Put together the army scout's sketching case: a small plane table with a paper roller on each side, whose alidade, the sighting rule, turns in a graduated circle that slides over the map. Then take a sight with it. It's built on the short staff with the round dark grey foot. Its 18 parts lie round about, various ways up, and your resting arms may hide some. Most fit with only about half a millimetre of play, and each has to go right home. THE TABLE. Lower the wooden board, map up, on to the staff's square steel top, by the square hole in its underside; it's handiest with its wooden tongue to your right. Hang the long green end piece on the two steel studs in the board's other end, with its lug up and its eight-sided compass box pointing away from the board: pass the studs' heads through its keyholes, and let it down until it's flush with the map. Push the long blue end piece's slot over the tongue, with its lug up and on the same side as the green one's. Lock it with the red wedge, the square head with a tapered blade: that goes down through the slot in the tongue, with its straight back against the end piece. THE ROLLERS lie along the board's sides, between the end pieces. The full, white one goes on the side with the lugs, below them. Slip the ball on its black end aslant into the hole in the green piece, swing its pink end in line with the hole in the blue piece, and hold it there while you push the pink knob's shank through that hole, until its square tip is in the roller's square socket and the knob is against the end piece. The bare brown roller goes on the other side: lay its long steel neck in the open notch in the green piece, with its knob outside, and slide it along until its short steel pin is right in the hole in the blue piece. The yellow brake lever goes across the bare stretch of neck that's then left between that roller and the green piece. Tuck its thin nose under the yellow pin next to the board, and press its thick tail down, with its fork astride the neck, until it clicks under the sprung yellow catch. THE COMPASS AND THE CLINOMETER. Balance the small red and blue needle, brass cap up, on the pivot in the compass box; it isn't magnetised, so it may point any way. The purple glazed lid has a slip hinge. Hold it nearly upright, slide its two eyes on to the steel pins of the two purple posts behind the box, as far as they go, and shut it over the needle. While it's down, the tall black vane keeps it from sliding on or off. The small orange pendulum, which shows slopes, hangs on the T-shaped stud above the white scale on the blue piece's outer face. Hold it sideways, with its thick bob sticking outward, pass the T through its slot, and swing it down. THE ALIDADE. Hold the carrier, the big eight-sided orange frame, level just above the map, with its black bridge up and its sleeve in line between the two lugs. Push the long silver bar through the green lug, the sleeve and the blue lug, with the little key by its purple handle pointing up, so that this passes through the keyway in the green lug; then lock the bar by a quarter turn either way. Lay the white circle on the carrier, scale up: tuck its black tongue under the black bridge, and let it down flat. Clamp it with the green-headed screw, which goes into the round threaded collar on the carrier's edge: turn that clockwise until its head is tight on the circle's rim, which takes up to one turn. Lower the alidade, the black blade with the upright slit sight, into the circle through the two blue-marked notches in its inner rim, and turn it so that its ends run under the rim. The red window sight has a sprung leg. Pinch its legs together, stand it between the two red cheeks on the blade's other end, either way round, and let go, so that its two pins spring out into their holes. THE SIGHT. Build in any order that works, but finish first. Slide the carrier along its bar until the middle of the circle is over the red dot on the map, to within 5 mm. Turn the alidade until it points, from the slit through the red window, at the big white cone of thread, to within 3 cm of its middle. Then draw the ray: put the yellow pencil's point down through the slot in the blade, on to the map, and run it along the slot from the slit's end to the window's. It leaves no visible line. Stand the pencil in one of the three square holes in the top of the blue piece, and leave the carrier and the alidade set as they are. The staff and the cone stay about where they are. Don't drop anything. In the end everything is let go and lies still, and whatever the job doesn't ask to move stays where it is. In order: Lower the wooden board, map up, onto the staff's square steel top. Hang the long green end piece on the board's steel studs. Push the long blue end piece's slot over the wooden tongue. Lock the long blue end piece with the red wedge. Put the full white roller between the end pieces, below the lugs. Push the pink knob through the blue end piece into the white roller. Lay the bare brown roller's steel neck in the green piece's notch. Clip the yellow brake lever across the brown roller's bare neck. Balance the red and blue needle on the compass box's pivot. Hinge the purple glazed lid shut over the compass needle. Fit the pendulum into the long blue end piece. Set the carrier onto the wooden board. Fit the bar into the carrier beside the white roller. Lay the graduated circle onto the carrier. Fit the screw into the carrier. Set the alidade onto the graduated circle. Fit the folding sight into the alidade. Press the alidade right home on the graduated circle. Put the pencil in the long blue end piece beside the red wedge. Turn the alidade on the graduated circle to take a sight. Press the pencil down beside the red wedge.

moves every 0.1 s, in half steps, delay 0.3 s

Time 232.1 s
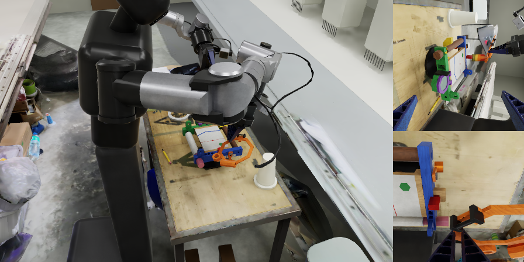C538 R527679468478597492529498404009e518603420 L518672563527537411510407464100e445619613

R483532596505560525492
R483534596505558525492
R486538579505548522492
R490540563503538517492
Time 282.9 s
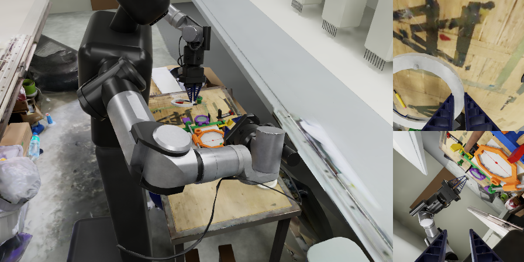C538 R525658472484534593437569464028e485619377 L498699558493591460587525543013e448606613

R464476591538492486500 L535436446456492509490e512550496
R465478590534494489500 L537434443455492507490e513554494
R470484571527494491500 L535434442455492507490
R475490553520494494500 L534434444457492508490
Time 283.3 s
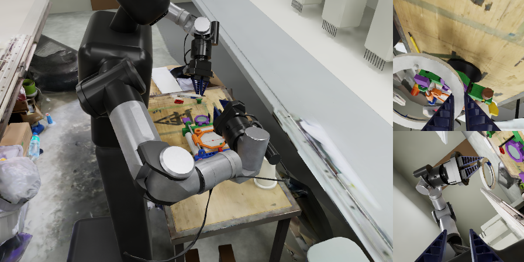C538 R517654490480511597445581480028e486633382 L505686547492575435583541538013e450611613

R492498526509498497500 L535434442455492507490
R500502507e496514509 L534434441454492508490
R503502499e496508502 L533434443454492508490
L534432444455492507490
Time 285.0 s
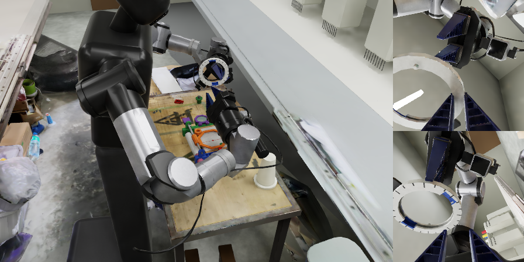C538 R512651505477494597451587494028e487647392 L524648513500493400570571495013e460644600

R493498529
R492496526
R496498514
R497498505
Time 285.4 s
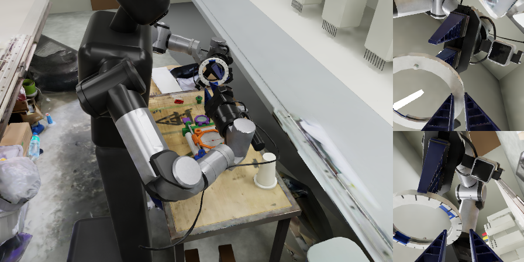C538 R510650512477494597451587494028e488648394 L524648513500493400570571495013e460644600

hold
hold
R502500501500500500472
R502500501500500500472
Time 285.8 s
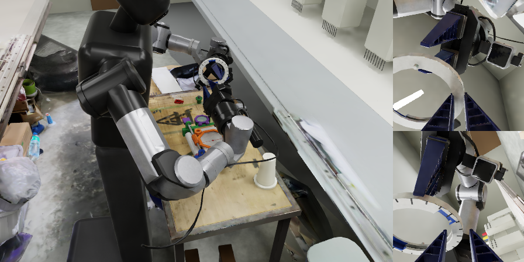C538 R510650514477494597451587494028e489649395 L524648513500493400570571495013e460644600

R502500501500500500486
R502500501500500500489
R502500501500500500489
R500500500500502500489
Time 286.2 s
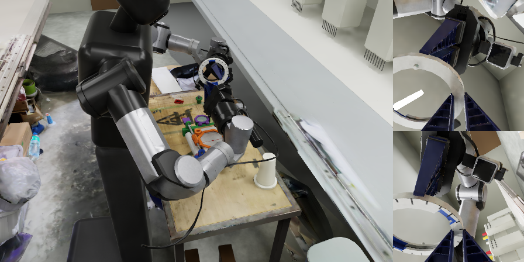C538 R510650514477494597451587494012e489649395 L524648513500493400570571495013e460644600

hold
hold
hold
hold
hold
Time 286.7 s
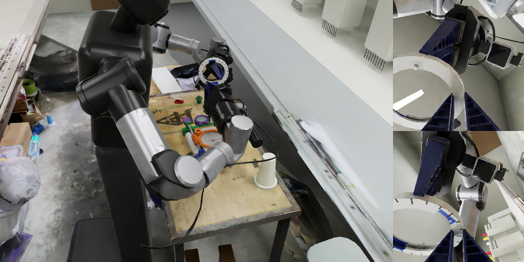C538 R510650514478494597451587494012e489649395 L524648513500493400570571495013e460644600

hold
L500500500500498500514
L502500501500498500509
L502500501501500498506
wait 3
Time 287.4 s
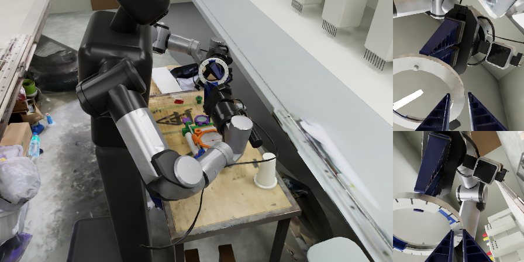C538 R510650514478494597451587494012e489649395 L523648513500493400570571495023e459644600

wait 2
L500502512
L500502522
L500502536
L501504546
L503504547499500502500
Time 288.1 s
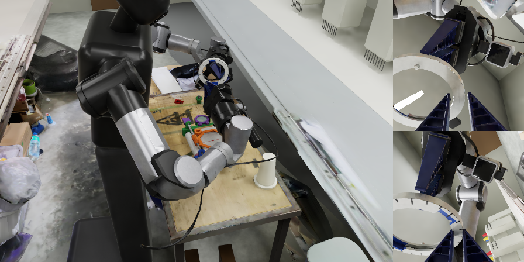C538 R510650514478494597451587494012e489649395 L523648514500493400571570495023e460643600

L504504545
L504502527e498508496
L503498509e496510495
hold
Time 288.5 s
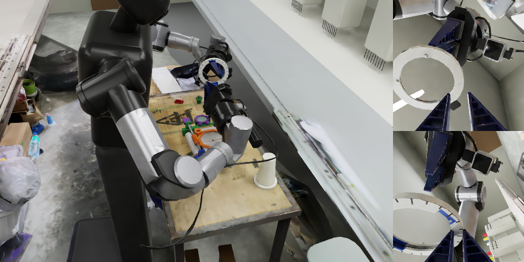C538 R510650514478494597451587494012e489649395 L523649524499493400570571494023e459642601

hold
hold
hold
hold
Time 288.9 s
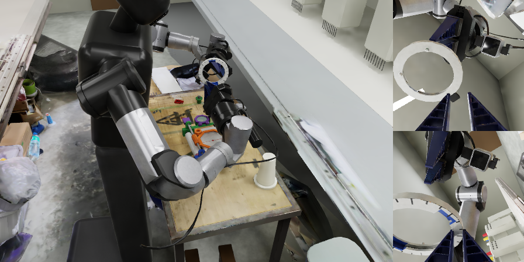C538 R510650514478494597451587494012e489648395 L524649525500493400571570495023e459642601

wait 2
R498512492486496500490 L495510516513504499500
R496524481471494500490 L490520529524506496500
R494534472461494498490 L491526547535508494500
R490540467454492501490 L487534556539512495500
R490540465452490500490 L488534562542512494500
R490540465451490499490 L488534559542510494500
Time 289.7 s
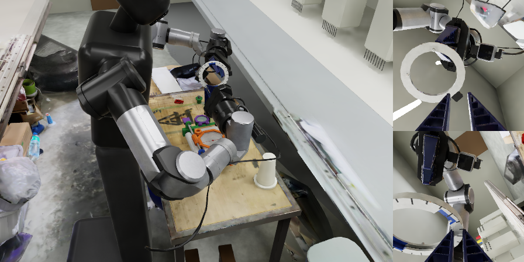C538 R509655510475512596451584477012e492639391 L521653530495509401572569502023e460637604

R490542465451492499490 L488532559543510492500
R491540463452492500490 L487532561543512492500
R491540463452490500490 L486530558540512493500
R492540464451490499490 L487528553539512495500
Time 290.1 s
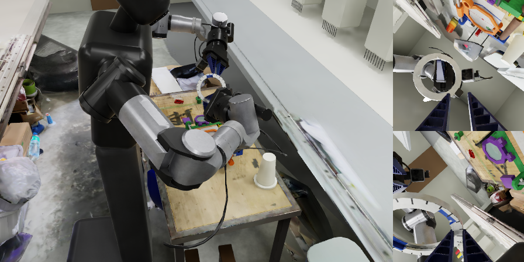C538 R508664503470545584452569446012e499624389 L518661543488540409576563517023e461627607

R494540462451490499490e534472536 L487522542532510495500
R495542463452492500490e532480542 L492514531522508495500
R495540463452492500490 L496508517511504498500
R496540462452492500490 L499500504
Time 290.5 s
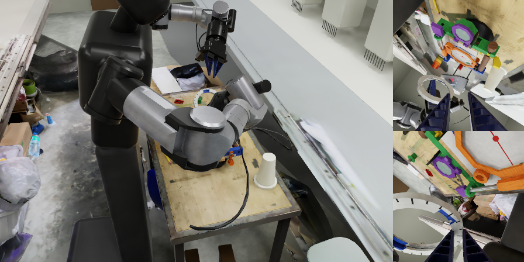C538 R505672495465569563456547424012e505614393 L515666553483562423580554526023e462620609

R495540463452492500490
R496540462450492501490 Le501484503
R504538469458492502490 Le501482503
R513538477467494500490
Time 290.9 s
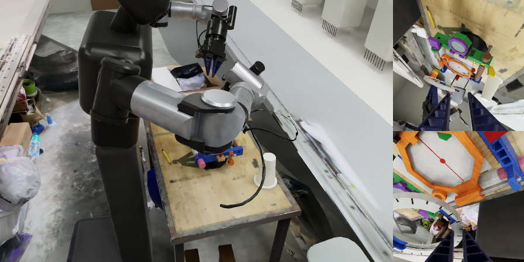C538 R504682486461588528461513409012e513610406 L515668556482567428581552528023e462617609

R523534491481500500490
R528526504
R521516501
R506508499
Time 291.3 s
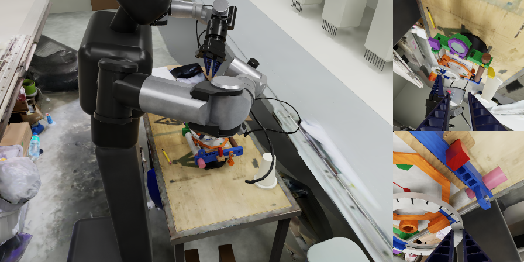C538 R505689482460592505466491406012e517610417 L514668556482567429581552528023e462615609

hold
hold
hold
hold
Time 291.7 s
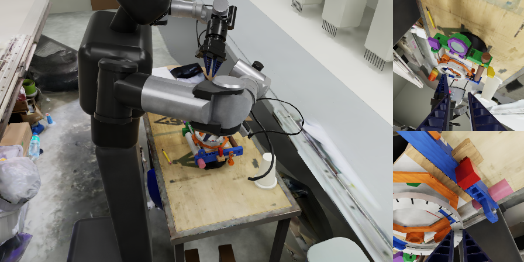C538 R508691482460592506465491407012e518611419 L515668556482568428581551528023e462615609

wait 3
R498500499
R501498498501498498490
R504500501
R508500503
R509500504
R511500502
R509500504
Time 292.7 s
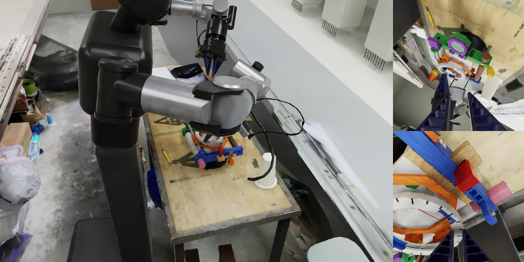C538 R508691482461592505466491407012e518611419 L515668556482568428581551528023e462615609

R509500504
R511500505
R511500505
R507504504502500494490
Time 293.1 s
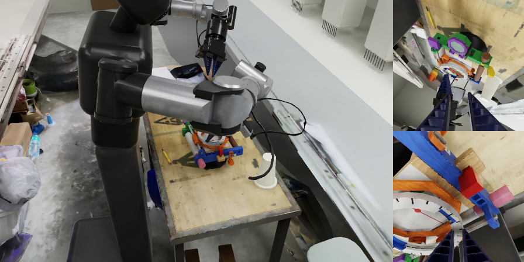C538 R510692482461592505466491407012e518612420 L515668556482568428581551528023e462615609

R502508501503500485490
R496510499504500483490
R496510499505498484490
R497508501505498489490
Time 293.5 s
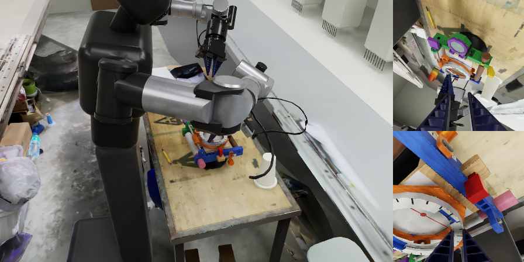C538 R512693483465594506465493407012e518611420 L515668556482568428581551528023e462615609

R496506499503500492490
R497506501502500494490
R497504501502500494490
R498504499
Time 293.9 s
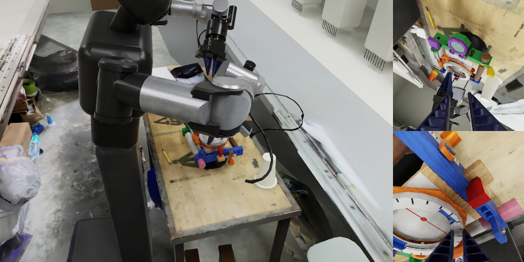C538 R512695483474596509465499406012e517610416 L515668556482568428581551528023e462615609

R497502498
hold
hold
hold
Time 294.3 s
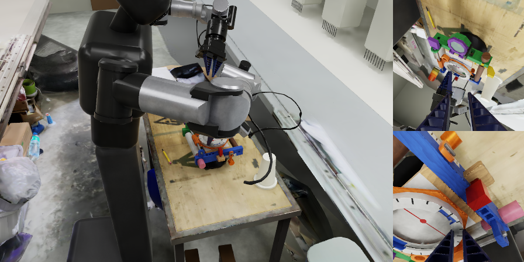C538 R511696483477597509465501406012e517610415 L515668556482568428581551528023e462615609

hold
hold
hold
hold
R500502500500500500515
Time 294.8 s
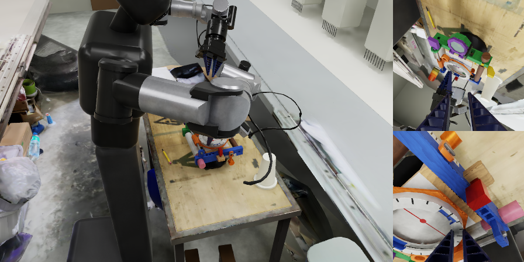C538 R511696483477597509465501406012e517610415 L515668556482568428581551528023e462615609

R500502500500500500515
R499500502500500500511
R502498504
R502498504
R502498504
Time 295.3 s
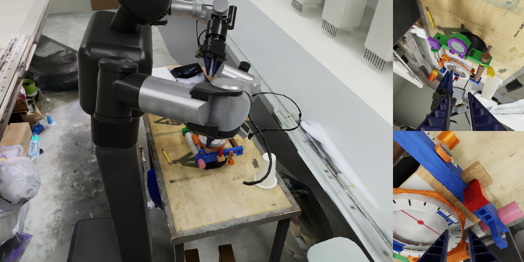C538 R511696482477597509465500406025e517610415 L515668556482568428581551528023e462615609

R503496502
R503496502
hold
R504488501
R506478502
R510466499
R513456499
R514454500
R514456500
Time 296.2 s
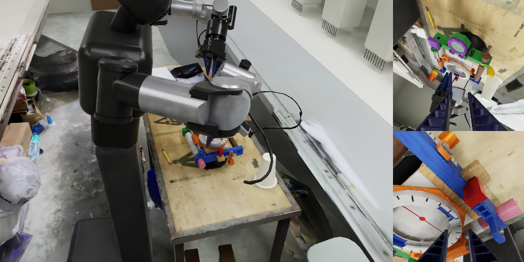C538 R512693482476597509465500406025e517608414 L515668556482568428581551528023e462615609

R509474501
R505490503
hold
hold
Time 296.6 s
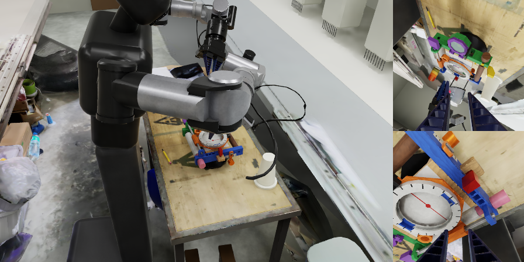C538 R514686482477597509465500406025e516605413 L515668556482568428581551528023e462615609

R513480480507508500500 L494520520507506493508
R526462457513514502500 L489540543516510487508
R535448435519522503500 L481560562521514483505
R537438429521526504500 L477570571525518480500
R541436422522526503500 L477572576526518479500
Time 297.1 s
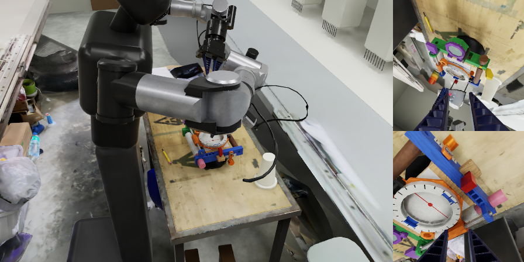C538 R516682479477596513462503408025e514603409 L514670559483571432584547527027e461615610

R543436423524526504500 L478572574526518479500
R545436420522528503500 L475572575526518479500
R547436421522528503500 L475572575526520479500
R546438422521528504500e451494461 L474570573526518479500
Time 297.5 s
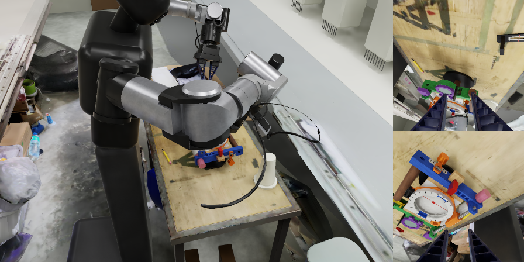C538 R524669464478592533446516417025e502598391 L510685574488584448594527522030e455612612

R546440422521528504500 L475568567525518480500
R535452439518522502500 L478554555519514486500
R527464451512518500500 L484540540514510490500
R514482475506508502500 L490520522508504495500
